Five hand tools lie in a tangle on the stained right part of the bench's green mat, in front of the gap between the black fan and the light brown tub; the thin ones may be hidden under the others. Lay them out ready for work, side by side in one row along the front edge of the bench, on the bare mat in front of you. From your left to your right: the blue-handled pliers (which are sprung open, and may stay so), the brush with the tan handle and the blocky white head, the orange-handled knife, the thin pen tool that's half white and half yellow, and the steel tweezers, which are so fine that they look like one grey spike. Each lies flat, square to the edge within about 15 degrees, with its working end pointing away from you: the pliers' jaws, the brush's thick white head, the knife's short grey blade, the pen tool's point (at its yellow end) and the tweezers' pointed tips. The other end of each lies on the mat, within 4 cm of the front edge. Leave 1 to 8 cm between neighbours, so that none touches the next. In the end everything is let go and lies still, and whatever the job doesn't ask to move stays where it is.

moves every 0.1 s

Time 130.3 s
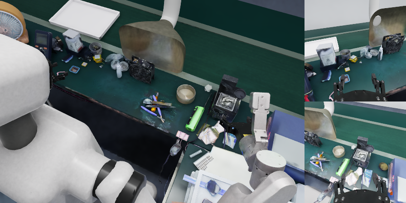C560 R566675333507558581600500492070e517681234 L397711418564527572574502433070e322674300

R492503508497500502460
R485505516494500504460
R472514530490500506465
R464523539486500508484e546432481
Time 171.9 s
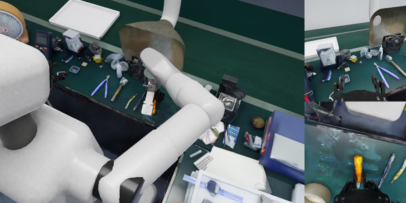C560 R501738388500600499403500524007e532642323 L397711418564527572574502433070e322674300

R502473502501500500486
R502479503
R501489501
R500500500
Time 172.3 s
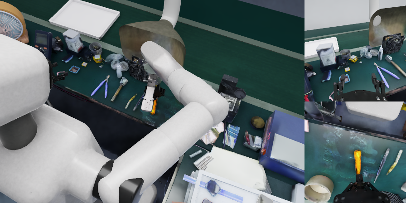C560 R501732388500600500403500524000e533638322 L397711418564527572574502433070e322674300

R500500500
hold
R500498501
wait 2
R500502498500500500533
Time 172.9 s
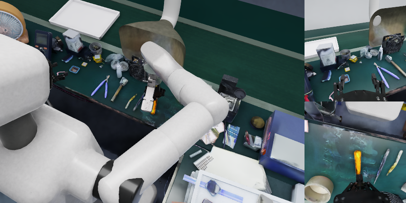C560 R501732388500600500403500524003e533638322 L397711418564527572574502433070e322674300

R499505495500500500533
R499507493500500500525
R499508492500500500507
R499508492
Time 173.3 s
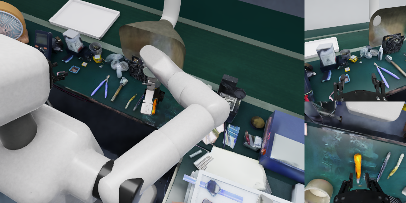C560 R501734386500600501403500524032e534639321 L397711418564527572574502433070e322674300

R499508492
R499508492
R499508492
R499508492
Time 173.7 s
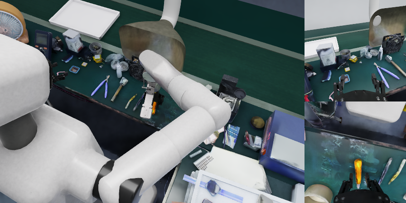C560 R500737383500600501403500523032e535640320 L397711418564527572574502433070e322674300

R500509495
R500510498
R501511499
R500511500
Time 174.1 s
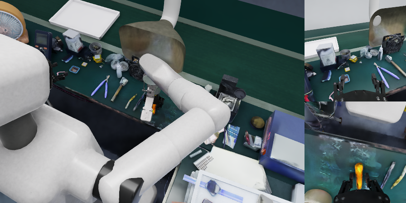C560 R500741382500600501403500523032e535642319 L397711418564527572574502433070e322674300

R500511499
R499507499
R499503500
hold
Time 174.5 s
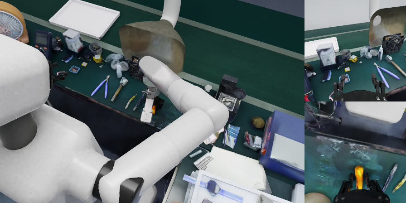C560 R500743382500600500403500524032e534643320 L397711418564527572574502433070e322674300

hold
hold
R500500500500500500468
R500500500500500500468
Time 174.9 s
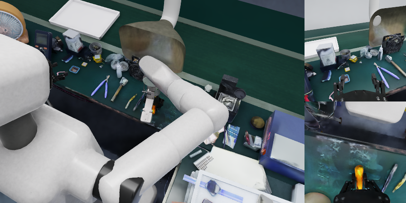C560 R500743382500600500403500524019e534643320 L397711418564527572574502433070e322674300

R500500500500500500480
R500500500500500500482
R500500500500500500482
R500500500500500500482
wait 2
R500494500
R500487500
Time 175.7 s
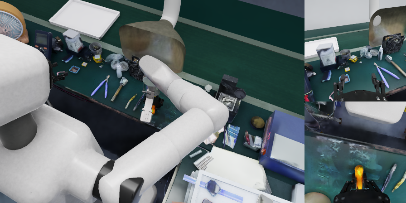C560 R500742382500600500403500524018e535643320 L397711418564527572574502433070e322674300

R501477500
R502471501
R502473502
R502479502
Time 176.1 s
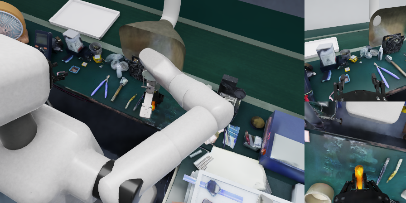C560 R500733382500600500403500524018e536638319 L397711418564527572574502433070e322674300

R501488501
R501495501
hold
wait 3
R493492503
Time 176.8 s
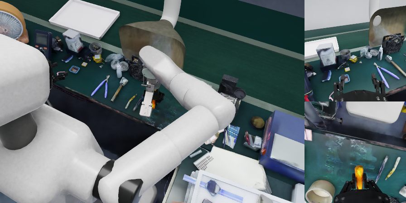C560 R500730382500600500403500524018e536637319 L397711418564527572574502433070e322674300

R485487505500502500490
R466485513501506500490
R452488517500508500490
R441495520500508500490e463493534
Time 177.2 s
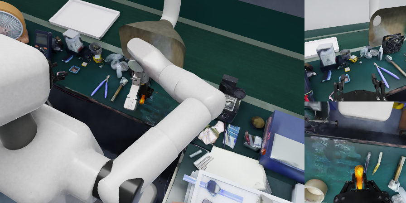C560 R486726387499600499406500534018e529636326 L397711418564527572574502433070e322674300

R438502521501509500490e457495535
R444516520501508499490
R449528517500507499490
R468536507499504500490
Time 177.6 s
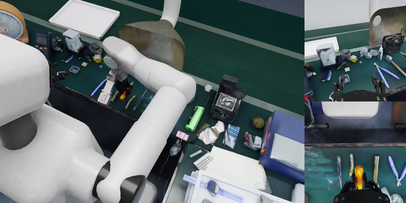C560 R466732395500600501410500544018e513638337 L397711418564527572574502433070e322674300

R484536501
R497528499
R497519498
R498510499
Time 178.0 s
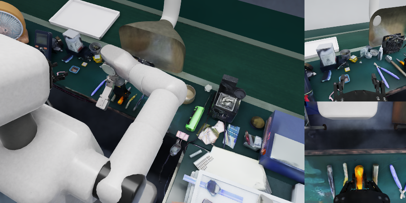C560 R463742395500600500411500545018e509644338 L397711418564527572574502433070e322674300

R499504499
hold
hold
R500500500500500500514
R500499500500500500513
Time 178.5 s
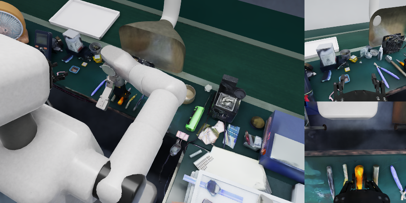C560 R463742395500600500411500545024e509644338 L397711418564527572574502433070e322674300

R500499500500500500511
hold
hold
hold
R500488500
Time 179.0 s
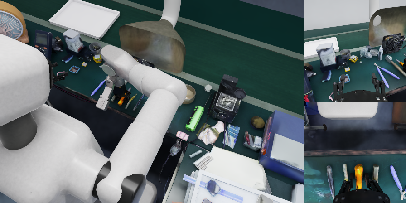C560 R463741394500600500411500545030e509643338 L397711418564527572574502433070e322674300

R500476500
R505461493
R510453485
R510458487
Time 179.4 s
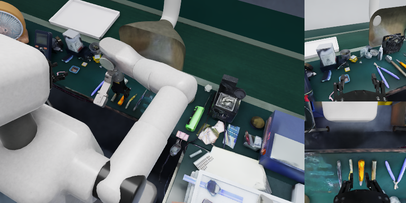C560 R465727390500600499411500545030e515636336 L397711418564527572574502433070e322674300

R508467492e513467494
R504483496e504477498
R506493502
R502499501
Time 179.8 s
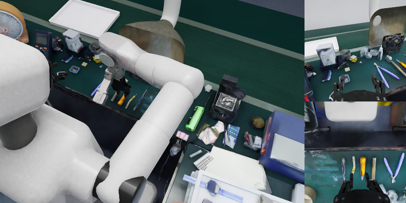C560 R466721388500600500411500545030e518629335 L397711418564527572574502433070e322674300

hold
hold
hold
hold
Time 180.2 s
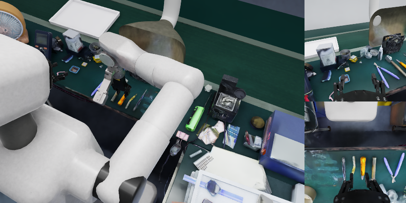C560 R466721388500600500411500545030e518629335 L397711418564527572574502433070e322674300

hold
hold
hold
hold
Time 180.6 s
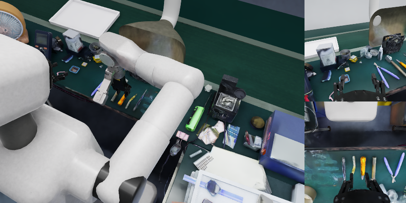C560 R466721388500600500411500545030e518629335 L397711418564527572574502433070e322674300

hold
hold
hold
hold
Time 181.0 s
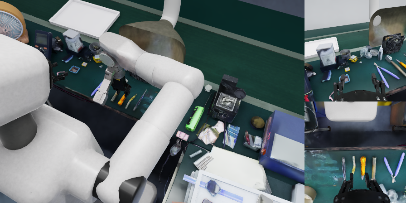C560 R466721388500600500411500545030e518629335 L397711418564527572574502433070e322674300

done
